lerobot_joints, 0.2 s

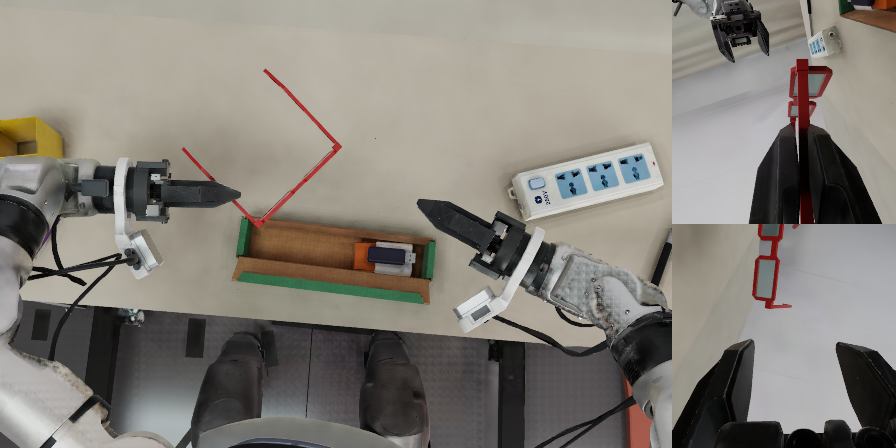R joints -100 -81 122 -5 -28 -28 -49, 292 -84 186, 36 93 -10, -18 17 97, 45. L joints -92 74 -117 25 55 -46 77, 280 123 157, 14 -98 -14, 27 17 -95, 5. Camera 132 -12 852, 19 3 -98, 14 -99 0
{"right_j1.pos": -100.4, "right_j2.pos": -80.8, "right_j3.pos": 121.8, "right_j4.pos": -4.7, "right_j5.pos": -28.1, "right_j6.pos": -27.8, "right_j7.pos": -49.0, "right_grip.pos": 55, "left_j1.pos": -91.6, "left_j2.pos": 74.3, "left_j3.pos": -116.6, "left_j4.pos": 24.6, "left_j5.pos": 54.7, "left_j6.pos": -46.0, "left_j7.pos": 76.6, "left_grip.pos": 7}

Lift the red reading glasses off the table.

{"right_j1.pos": -100.4, "right_j2.pos": -80.8, "right_j3.pos": 121.8, "right_j4.pos": -4.7, "right_j5.pos": -28.1, "right_j6.pos": -27.8, "right_j7.pos": -49.0, "right_grip.pos": 54, "left_j1.pos": -88.0, "left_j2.pos": 70.3, "left_j3.pos": -114.9, "left_j4.pos": 22.1, "left_j5.pos": 50.5, "left_j6.pos": -44.2, "left_j7.pos": 80.2, "left_grip.pos": 0}
